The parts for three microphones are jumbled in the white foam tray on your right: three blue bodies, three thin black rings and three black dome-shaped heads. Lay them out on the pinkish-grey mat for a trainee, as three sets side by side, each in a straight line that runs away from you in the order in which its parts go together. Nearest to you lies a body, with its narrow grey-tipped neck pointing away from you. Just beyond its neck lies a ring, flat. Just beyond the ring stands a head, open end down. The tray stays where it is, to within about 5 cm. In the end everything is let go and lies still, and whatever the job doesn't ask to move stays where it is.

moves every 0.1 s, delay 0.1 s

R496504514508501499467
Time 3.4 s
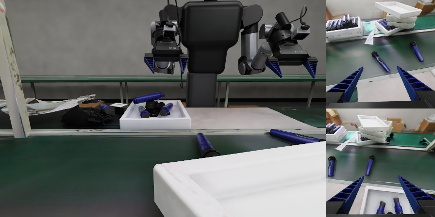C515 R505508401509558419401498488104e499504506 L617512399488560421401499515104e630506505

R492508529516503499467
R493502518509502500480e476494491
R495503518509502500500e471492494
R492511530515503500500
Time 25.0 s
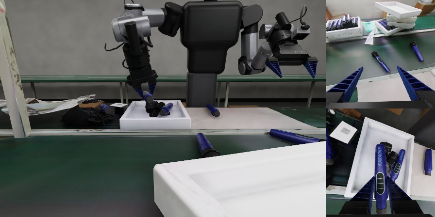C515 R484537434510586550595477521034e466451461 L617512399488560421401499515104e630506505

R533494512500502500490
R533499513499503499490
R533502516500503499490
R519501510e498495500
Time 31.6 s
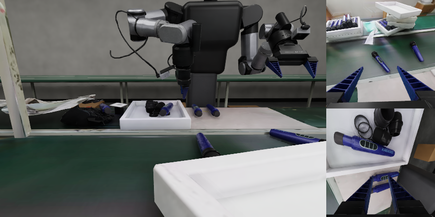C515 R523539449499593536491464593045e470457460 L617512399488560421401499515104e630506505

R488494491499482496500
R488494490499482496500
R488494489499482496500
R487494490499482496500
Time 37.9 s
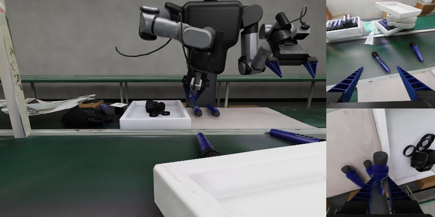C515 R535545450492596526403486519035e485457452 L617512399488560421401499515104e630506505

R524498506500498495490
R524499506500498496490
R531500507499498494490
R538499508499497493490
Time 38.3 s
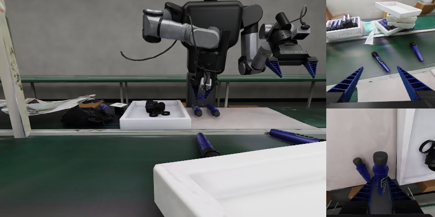C515 R547545453498597526401494515035e490460451 L617512399488560421401499515104e630506505

R523499505500498496490
R524500505499498495490e510510501
R531501505498497494490e513512502
R538501511500496493490
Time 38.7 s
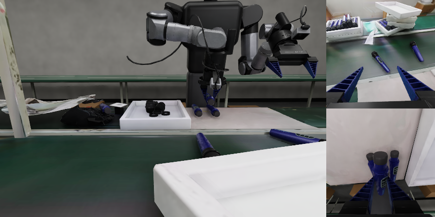C515 R559545456505597524401502511035e495463451 L617512399488560421401499515104e630506505

R524501506500499495490
R522503505499499495490
R529506506499497494490
R536507510499496493490
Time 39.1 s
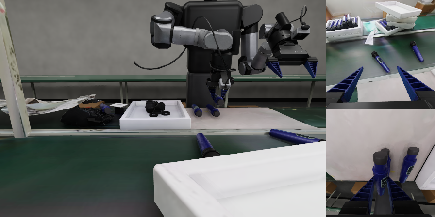C515 R568546458511597523401509508035e500466452 L617512399488560421401499515104e630506505

R522505506499498496490
R515512504500499497490
R513518502499499496490
R513518505500498496490
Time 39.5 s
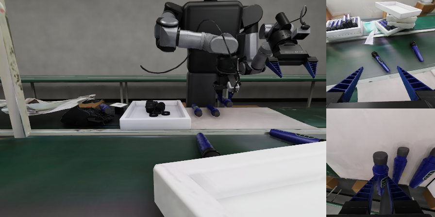C515 R580551460518596522402517504035e506470453 L617512399488560421401499515104e630506505

R510514504500498497490
R506508502
R502508501
R501509500
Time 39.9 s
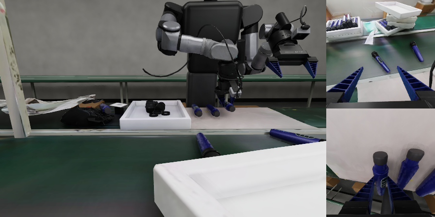C515 R583556462520595523402521502035e508473455 L617512399488560421401499515104e630506505

R500509501
R500507501
R501506501
R501506500
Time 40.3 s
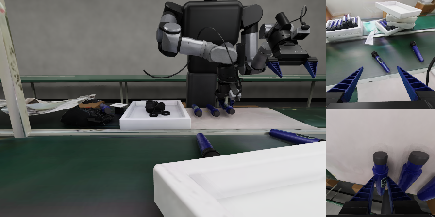C515 R583559462520595523402521502035e509474455 L617512399488560421401499515104e630506505

R501506500
R500506500
R500503501
hold
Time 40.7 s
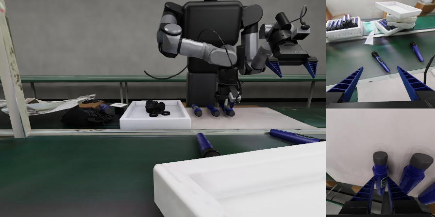C515 R583561462520595523402521502035e509475456 L617512399488560421401499515104e630506505

hold
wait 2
R501500500500500500524
R500500500500500500524
R499493499500500500520
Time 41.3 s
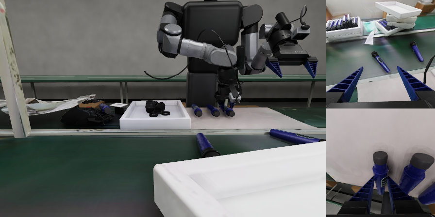C515 R583561462520595523402521502046e509475456 L617512399488560421401499515104e630506505

R498486498
R491476495
R485471493
R477475491
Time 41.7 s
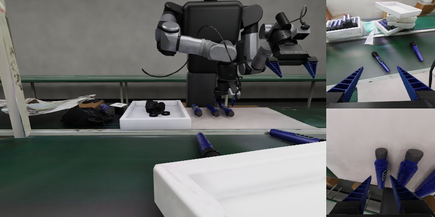C515 R581555461520595523402521502057e505473455 L617512399488560421401499515104e630506505

R472480491
R467482491
R481489495
R479493495497498501500
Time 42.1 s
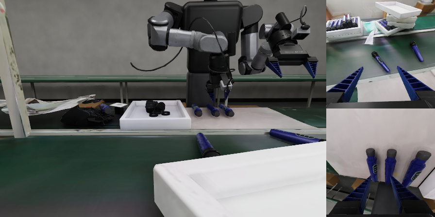C515 R570547458520595523402521502057e495467453 L617512399488560421401499515104e630506505

R471492494496496502500
R463492491496496503500
R476493494497497501500e482497505
R476494494497497501500e481498507
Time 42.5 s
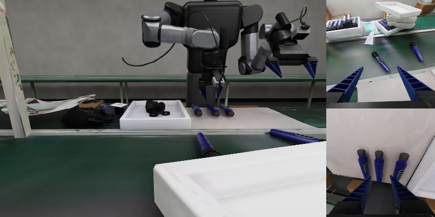C515 R559544456517597519402518496057e486464454 L617512399488560421401499515104e630506505

R470495494497496502500
R463495491496496503500
R475496494497497501500
R475496494497498501500
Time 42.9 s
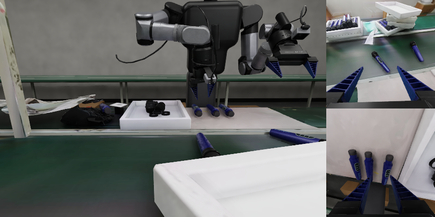C515 R548543453514598515402516490057e478461457 L617512399488560421401499515104e630506505

R469496493497497502500
R463497491496496503500
R475498494497497502500
R475498495497497502500e484497511
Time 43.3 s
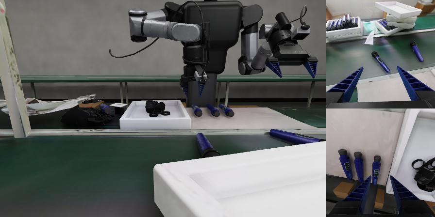C515 R536541451511599512402513485057e470457460 L617512399488560421401499515104e630506505

R468497493497496502500e481496514
R462498492497497503500
R474498494497498502500
R475499495497497502500
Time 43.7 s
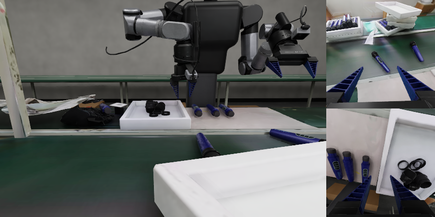C515 R524541448507599508403509479057e463455465 L617512399488560421401499515104e630506505

R469499493497496502500
R463499492497497503500
R475499494497498502500
R476500494497498502500
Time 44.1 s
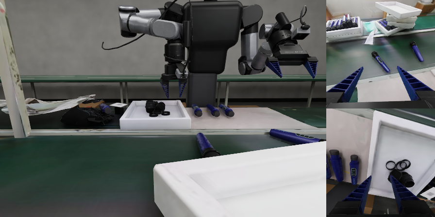C515 R512541446504600504404505474057e457451470 L617512399488560421401499515104e630506505

R473500494497496502500
R471500494497497503500
R477501496498498502500
R485501498e494500509
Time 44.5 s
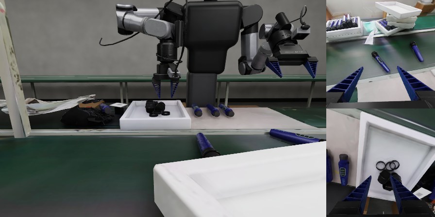C515 R502541443501600500405501469057e453448474 L617512399488560421401499515104e630506505

R487502498499499501500e496502507
R488503496
R489503497
R490503497
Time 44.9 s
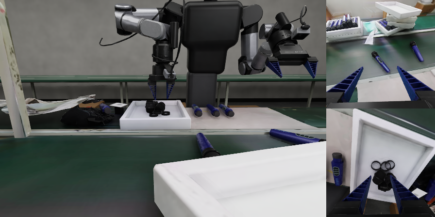C515 R497542443500600499405500467057e451448477 L617512399488560421401499515104e630506505

R491502498
R492502498499500501500
R493502498
R493502499
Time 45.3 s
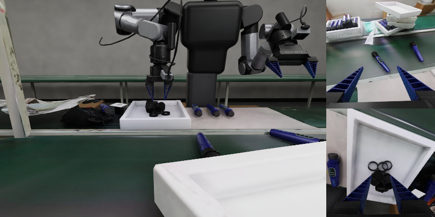C515 R495543442500600498406500467057e451447478 L617512399488560421401499515104e630506505

R493502499
R495501500
R497500500
R498500500
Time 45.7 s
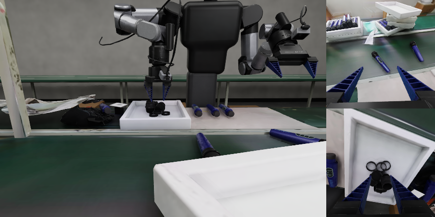C515 R493544442500600498406499467057e450447479 L617512399488560421401499515104e630506505

hold
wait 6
R492510498500499500460
R486519495500499500460
R484520496500501500469
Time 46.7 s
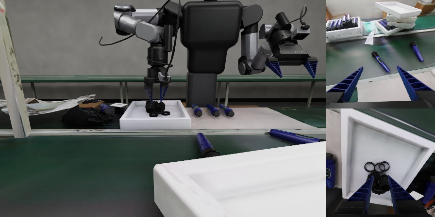C515 R491546441500600498406499466034e450448479 L617512399488560421401499515104e630506505

R492514497499501500488
R497512499
R501513500
R501512500
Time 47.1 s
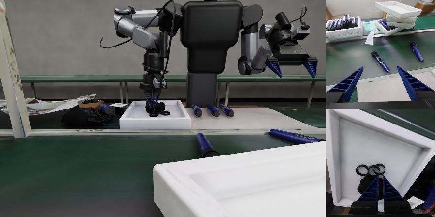C515 R487551440499600497406499467013e450450480 L617512399488560421401499515104e630506505

R501510500
R502508499
R502507500
R502507500
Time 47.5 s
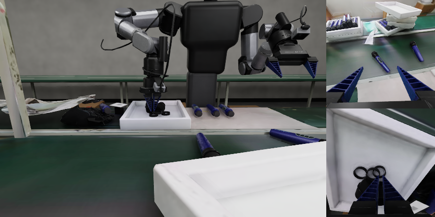C515 R487556440499600497405499467013e451452480 L617512399488560421401499515104e630506505

R501507500
R502506500
R502504499
R502502500
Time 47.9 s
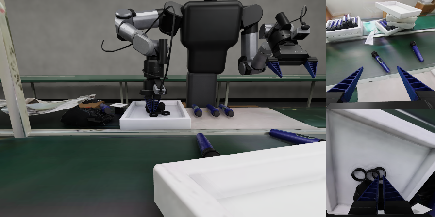C515 R487558440499600497405499467013e452454479 L617512399488560421401499515104e630506505

hold
hold
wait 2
R501500500500499499488
R501500500500499499488
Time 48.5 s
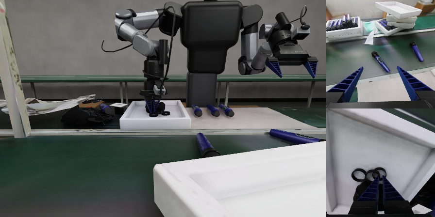C515 R487558440500600497406499467008e452454479 L617512399488560421401499515104e630506505

hold
hold
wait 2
R501494496
R502488493
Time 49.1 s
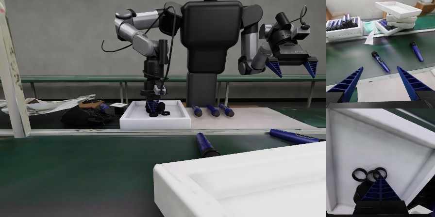C515 R488558440500600498406500466001e452454479 L617512399488560421401499515104e630506505

R513482490
R524480490
R535485491
R537489493
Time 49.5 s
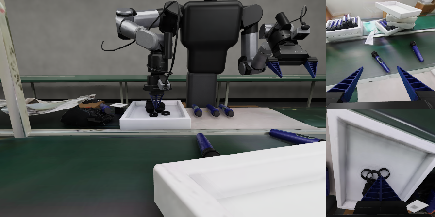C515 R494552437500600498406499467001e454453476 L617512399488560421401499515104e630506505

R538491494
R537493494
R537495495500498500500
R537496496501497501500e524516483
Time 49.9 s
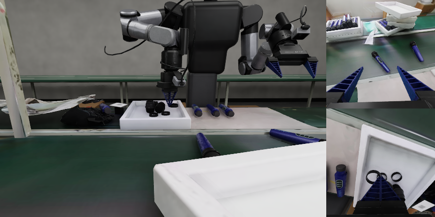C515 R509549435501600498406500467001e461457469 L617512399488560421401499515104e630506505

R536496496e525516484
R538497496500498499500
R536497495
R521498497
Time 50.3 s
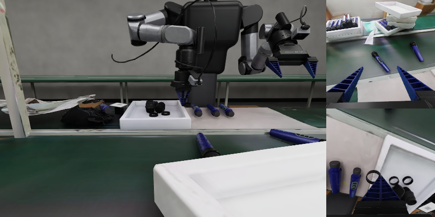C515 R524548434501600499407500464001e471462462 L617512399488560421401499515104e630506505

R521499498500498501500
R529501497
R539500497500497500500
R520500498
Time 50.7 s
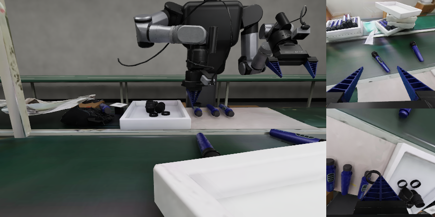C515 R533547434501600500407500462001e478464458 L617512399488560421401499515104e630506505

R521501498
R528503497499499501500
R538503498500497500500
R520502498
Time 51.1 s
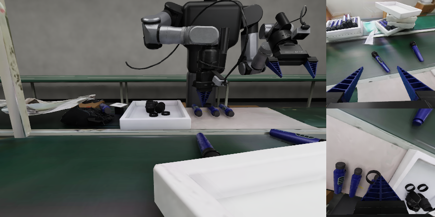C515 R546548433501600500408500460001e489466454 L617512399488560421401499515104e630506505

R517505498
R520509498500499501500
R523508499
R517507498499498500500
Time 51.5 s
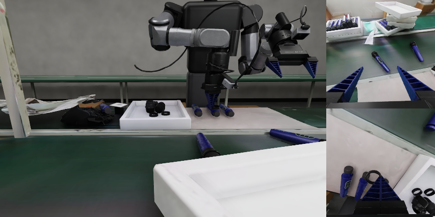C515 R555551433500600500409500459001e498468453 L617512399488560421401499515104e630506505

R511504498
R507506499
R504508498
R503509500
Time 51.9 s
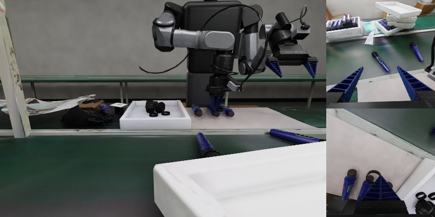C515 R559553432501600500409500458001e503469453 L617512399488560421401499515104e630506505

R502507500
R503506501
R503506500
R503507500
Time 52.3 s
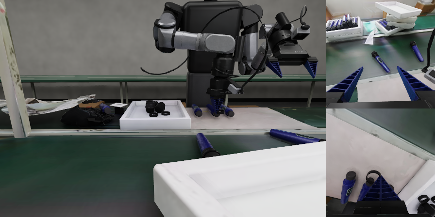C515 R560556432500600500409500458001e504470453 L617512399488560421401499515104e630506505

R502506500
R501504501
hold
hold
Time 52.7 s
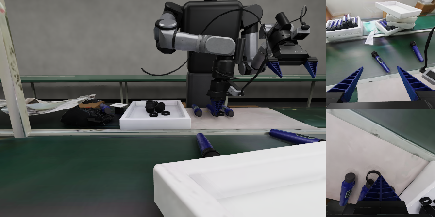C515 R560558432500600500409500458001e505471454 L617512399488560421401499515104e630506505

hold
R502505500500499501500
R502509500
R501509500
R500508500
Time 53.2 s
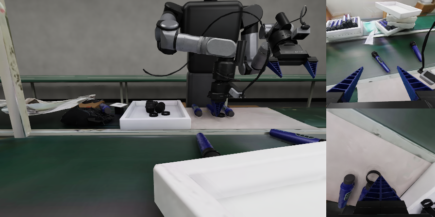C515 R561560432500600500410500457001e507472454 L617512399488560421401499515104e630506505

R501507500501500501500
R501504500
R500504500
R500505500
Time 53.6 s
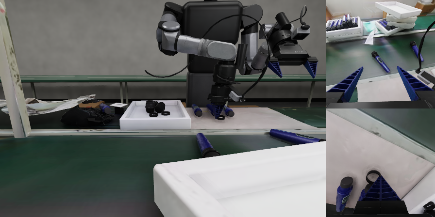C515 R561563432499600501410499457001e508473454 L617512399488560421401499515104e630506505

R500505500
R501503500
hold
hold
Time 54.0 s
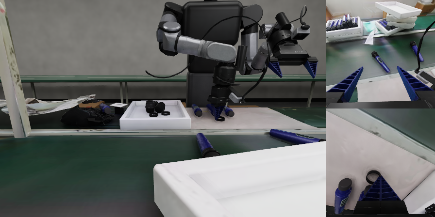C515 R561564432499600501410499457001e509473455 L617512399488560421401499515104e630506505

hold
hold
R500500500500500500540
R500499500500500500540
R499493500500500500540
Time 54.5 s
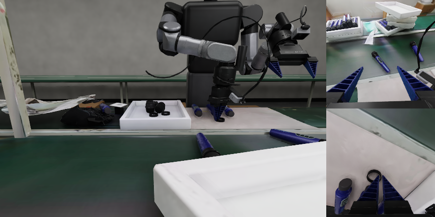C515 R561564432499600501410499457022e509473455 L617512399488560421401499515104e630506505

R498486500500500500526
R488479501500500500513
R479475503
R471478505
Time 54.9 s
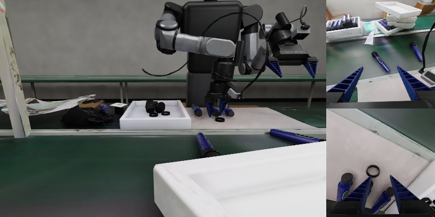C515 R558559433498600501410499457057e504471454 L617512399488560421401499515104e630506505

R470482507
R473487508
R473488507
R469488508500498499500
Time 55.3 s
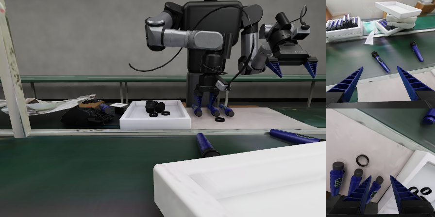C515 R546552435499600501410499456057e491468455 L617512399488560421401499515104e630506505

R470489507
R471490508499498500500
R469490508499498500500
R471492507500498500500
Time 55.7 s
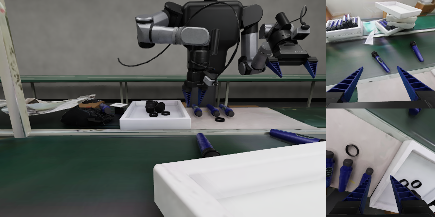C515 R533548438499600500411499454057e478464458 L617512399488560421401499515104e630506505

R472492507500498499500
R469492507500498499500
R470493507500498500500e474494519
R473494507499498499500e477495519
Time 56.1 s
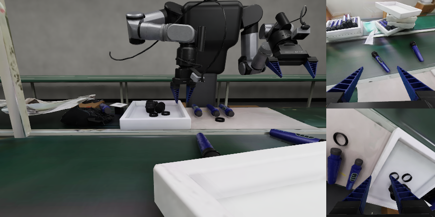C515 R521545441499600500413499451057e467460464 L617512399488560421401499515104e630506505

R473495506
R475496505500499500500
R482496505
R490497502
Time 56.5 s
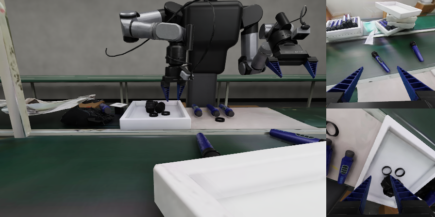C515 R510543443500600499414499449057e459457471 L617512399488560421401499515104e630506505

R492500501
R491501502499499500500
R489501503
R492501502
